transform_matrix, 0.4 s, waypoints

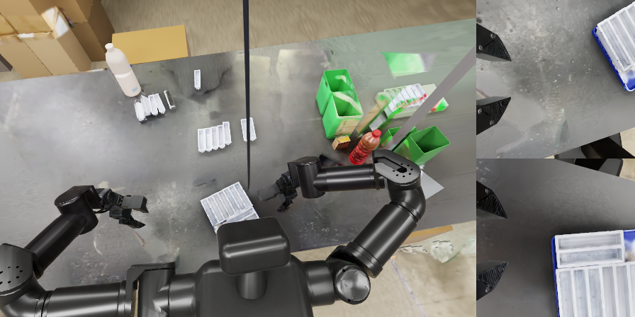R 334 -155 130, -5 15 -99, 95 32 1, 55. L 310 400 173, -4 -26 -97, -98 18 0, 47. Camera -26 19 1268, 46 -2 -89, -9 -100 -2
right matrix: -0.320 0.946 -0.046 0.334 0.934 0.323 0.151 -0.155 0.158 0.006 -0.987 0.130; gripper: 0.055
left matrix: -0.172 -0.984 -0.043 0.310 -0.950 0.177 -0.257 0.400 0.260 -0.003 -0.966 0.173; gripper: 0.047

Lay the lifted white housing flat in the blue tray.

right matrix: -0.283 0.958 -0.044 0.334 0.943 0.286 0.168 -0.220 0.173 0.006 -0.985 0.143; gripper: 0.060
left matrix: -0.172 -0.984 -0.043 0.310 -0.950 0.178 -0.256 0.400 0.260 -0.004 -0.966 0.173; gripper: 0.046
